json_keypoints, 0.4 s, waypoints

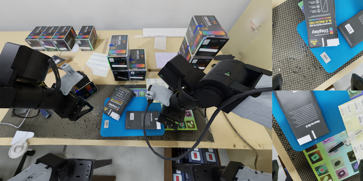R 220 -86 165, 17 19 -97, 93 -36 9, 97. L 217 220 212, 33 -28 -90, -53 -85 7, 81. Camera 61 11 560, 52 4 -85, 4 -100 -2
{"right": {"points": [200.1, -109.4, 281.5, 165.7, -65.2, 160.2, 274.8, -107.1, 170.8]}, "left": {"points": [177.6, 253.4, 320.0, 190.4, 177.3, 215.1, 243.8, 263.1, 208.2]}}

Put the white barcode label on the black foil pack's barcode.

{"right": {"points": [191.7, -167.3, 307.7, 173.8, -104.8, 190.8, 272.5, -169.0, 201.1]}, "left": {"points": [180.0, 225.1, 284.1, 199.8, 167.0, 172.1, 224.9, 250.4, 167.2]}}
